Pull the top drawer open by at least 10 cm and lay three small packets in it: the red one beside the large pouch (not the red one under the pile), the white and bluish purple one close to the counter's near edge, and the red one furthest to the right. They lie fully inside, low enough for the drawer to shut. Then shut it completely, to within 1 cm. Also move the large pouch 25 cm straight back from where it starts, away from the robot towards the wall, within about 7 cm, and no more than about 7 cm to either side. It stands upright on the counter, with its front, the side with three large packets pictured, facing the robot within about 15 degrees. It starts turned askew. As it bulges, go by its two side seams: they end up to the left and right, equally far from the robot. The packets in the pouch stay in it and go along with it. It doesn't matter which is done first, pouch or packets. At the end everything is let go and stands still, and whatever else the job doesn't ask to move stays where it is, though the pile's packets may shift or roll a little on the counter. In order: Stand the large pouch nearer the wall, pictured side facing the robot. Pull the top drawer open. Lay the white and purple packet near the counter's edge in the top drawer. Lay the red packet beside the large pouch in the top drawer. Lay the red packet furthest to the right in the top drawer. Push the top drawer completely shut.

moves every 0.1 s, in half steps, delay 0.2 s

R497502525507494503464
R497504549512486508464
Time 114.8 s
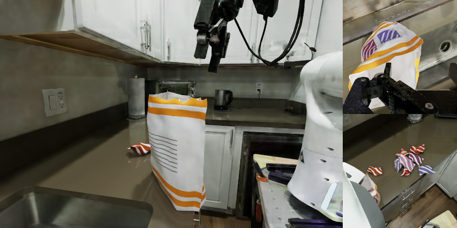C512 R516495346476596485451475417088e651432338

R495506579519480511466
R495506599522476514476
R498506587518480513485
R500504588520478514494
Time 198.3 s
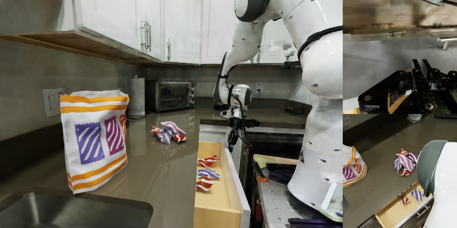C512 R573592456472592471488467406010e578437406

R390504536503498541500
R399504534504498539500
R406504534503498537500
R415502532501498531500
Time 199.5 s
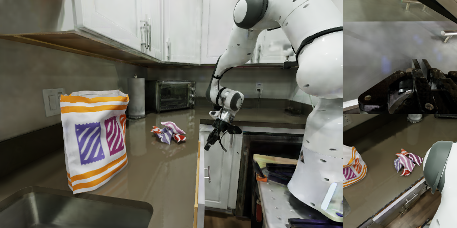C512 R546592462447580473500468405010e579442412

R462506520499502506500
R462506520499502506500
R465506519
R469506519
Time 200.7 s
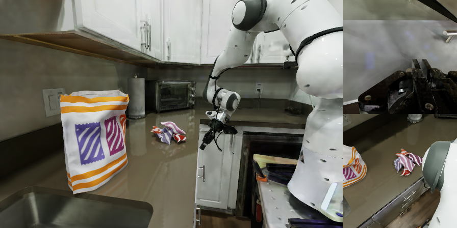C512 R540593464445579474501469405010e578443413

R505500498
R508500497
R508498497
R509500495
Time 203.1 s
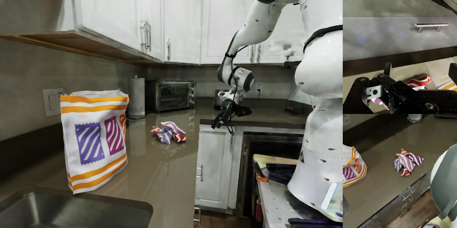C512 R555565462443578474500468405088e590426397

R502492496
R501492498
R500494500
hold
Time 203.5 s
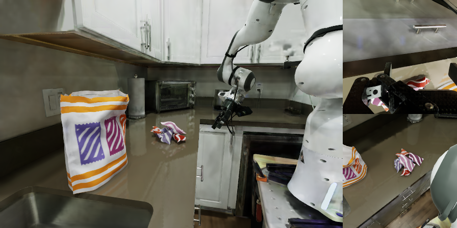C512 R556564461444578473500468405088e590426396

hold
hold
hold
hold
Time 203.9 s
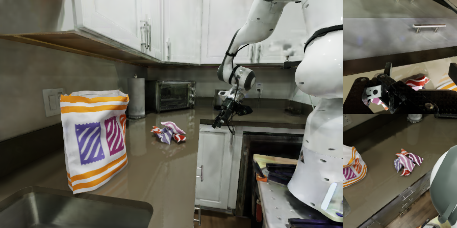C512 R556564461444578473500468405088e590425396

hold
hold
hold
hold
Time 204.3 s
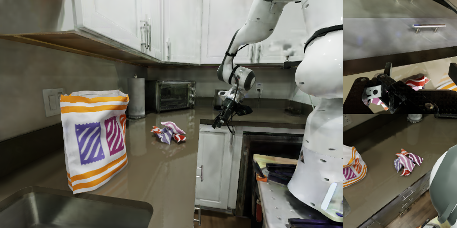C512 R556564461444578473500468405088e590425396

hold
hold
hold
hold
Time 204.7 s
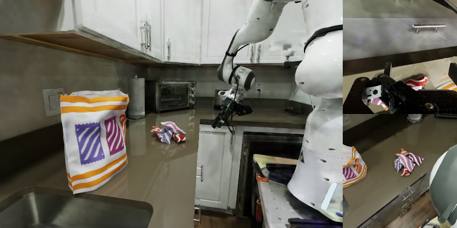C512 R556564461444578473500468405088e590425396

hold
hold
hold
hold
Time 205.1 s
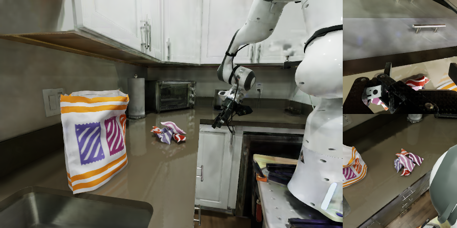C512 R556564461444578473500468405088e590425396

done
